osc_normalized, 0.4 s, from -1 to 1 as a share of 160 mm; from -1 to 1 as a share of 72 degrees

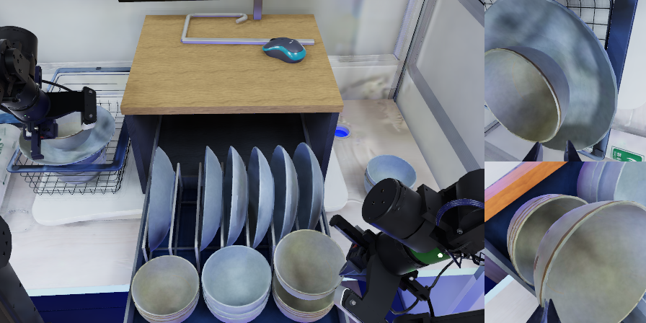R 81 -173 172, 26 42 -87, 46 74 50, 2. L 390 330 214, 48 4 -87, -87 -7 -48, 18. Camera -255 10 741, 71 -5 -70, -6 -100 1

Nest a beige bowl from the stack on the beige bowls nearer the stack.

[-0.001, 0.004, -0.207, 0.009, 0.053, -0.100, 1.00, 0.109, 0.004, -0.182, -0.008, -0.017, 0.000, 0.57]
